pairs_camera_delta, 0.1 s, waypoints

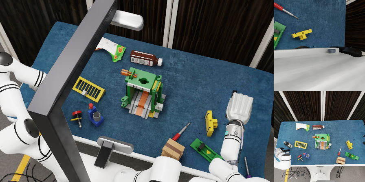R 363 53 1377, -15 -3 99, 27 -96 1, 40, tips -14 73 141, -26 129 140, -27 81 80, -45 84 77, -63 89 72. L -361 -35 1565, 52 6 85, -80 -32 51, 69, tips 12 61 144, 24 145 142, 30 85 81, 49 88 78, 67 93 74. Camera 1502, 0 -50 -87

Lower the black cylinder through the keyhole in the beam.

R: position x=+0 y=+1 z=+0 rotation rx=+0.1 ry=-0.1 rz=+0.3 grip=+6 thumb thumb_x=+0 thumb_y=+2 thumb_z=-1 index index_x=+0 index_y=-1 index_z=+0 middle middle_x=+0 middle_y=+0 middle_z=+0 little little_x=+0 little_y=+0 little_z=+0 | L: position x=-28 y=-3 z=+15 rotation rx=+2.8 ry=-3.0 rz=+3.0 grip=+7 thumb thumb_x=+0 thumb_y=+0 thumb_z=+0 index index_x=+0 index_y=+0 index_z=+0 ring ring_x=+0 ring_y=+0 ring_z=+0
